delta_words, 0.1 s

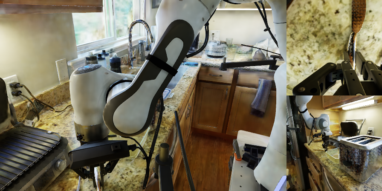R -134 467 420, -1 100 -3, -95 -2 -32, 18. Camera 482, 0 41 91, 100 0 0

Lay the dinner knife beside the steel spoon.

R right 2 down 1 tipaway 0 open 18
